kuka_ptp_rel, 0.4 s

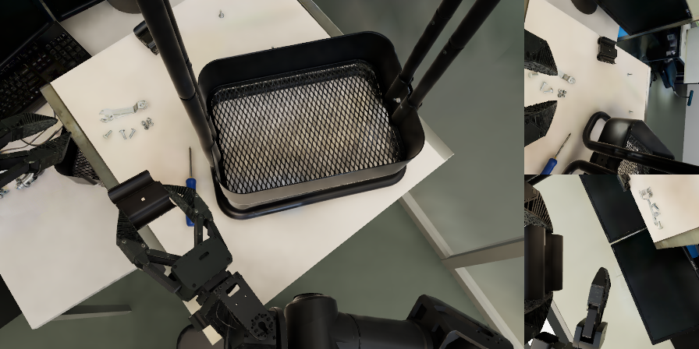R joints -30 -23 68 -134 127 -9 47, 373 178 201, 74 67 0, -62 68 40, 70. L joints -39 103 -40 -118 83 23 -22, 483 327 171, 63 -53 -57, -65 -76 -2, 32. Camera 226 -4 806, 29 1 -96, 2 -100 0

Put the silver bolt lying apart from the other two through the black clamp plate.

R: PTP_REL {A1 1.99, A2 0.44, A3 -0.53, A4 0.72, A5 -1.23, A6 2.80, A7 -0.95}
R: GRIP(59.1)
L: PTP_REL {A1 1.27, A2 -0.63, A3 -5.14, A4 0.80, A5 -1.51, A6 -7.35, A7 2.43}
L: GRIP(21.7)
